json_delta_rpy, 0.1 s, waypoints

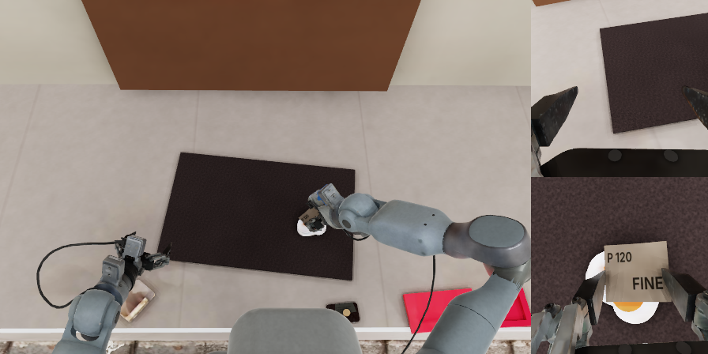R 545 -111 42, 32 29 -90, 67 -74 0, 57. L 422 337 191, 79 -20 -58, -26 -96 -3, 101. Camera -7 32 1353, 47 0 -88, 1 -100 0

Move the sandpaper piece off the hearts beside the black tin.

{"right": {"position": {"x": -1.9, "y": 2.4, "z": 0.1}, "rotation": {"roll": 0.3, "pitch": -0.5, "yaw": 0.3}, "grip": 0.52}}
